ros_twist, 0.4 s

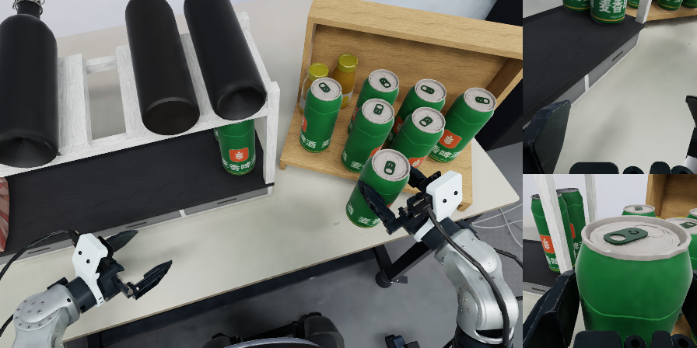R 306 -216 202, 91 40 -7, 40 -92 -1, 66. L 281 163 103, 58 -74 -35, -74 -65 14, 86. Camera 64 9 681, 49 -8 -87, -16 -99 0

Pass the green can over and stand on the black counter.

right_twist: {linear: {x: 0.004, y: 0.111, z: 0.000}, angular: {x: 0.00, y: 0.02, z: 0.23}}
right_gripper: {position: 0.052}
left_twist: {linear: {x: -0.008, y: -0.054, z: 0.030}, angular: {x: -0.11, y: -0.20, z: -0.07}}
left_gripper: {position: 0.086}
